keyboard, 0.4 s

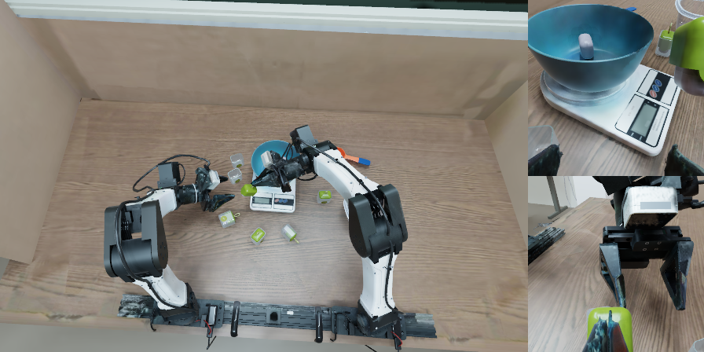R -27 743 360, -92 26 -29, -29 2 96, 3. L -119 820 380, 88 34 32, 36 -6 -93, 60. Camera 928, 0 89 46, 100 0 0

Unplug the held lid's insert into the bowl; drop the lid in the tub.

R> x3 L> d20 r11 s26 k2 e1
